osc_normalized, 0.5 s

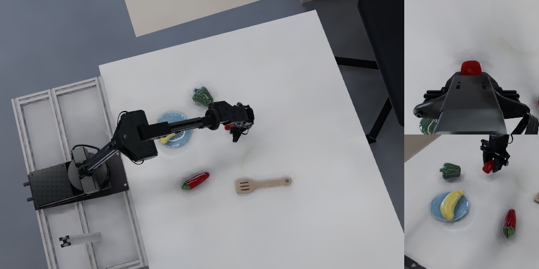R 390 18 39, 0 0 -100, -39 -92 0, 29. Camera 236 -195 1452, 4 15 -99, 96 -28 0

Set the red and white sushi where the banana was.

[0.004, 0.007, 0.008, 0.001, -0.004, 0.000, 1.00]
